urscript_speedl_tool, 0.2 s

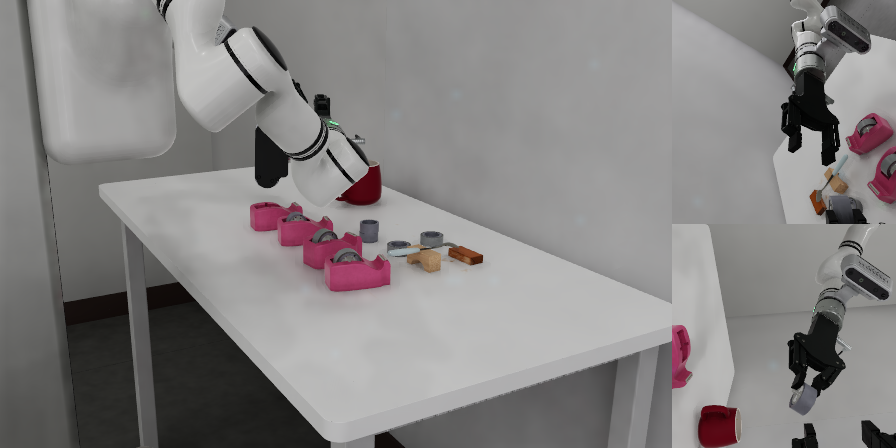R -28 200 1249, -9 -4 100, 5 -100 -3, 45. L -63 211 1339, 65 41 -64, -60 79 -11, 18. Camera 440, 0 29 96, 100 0 0

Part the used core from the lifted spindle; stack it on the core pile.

speedl(in_tool([0.000, 0.000, 0.000, 0.00, 0.00, 0.00]), a=5) # right
rq_move(66) # right
speedl(in_tool([0.025, -0.034, 0.017, 0.34, 0.13, -1.36]), a=5) # left
rq_move(255) # left
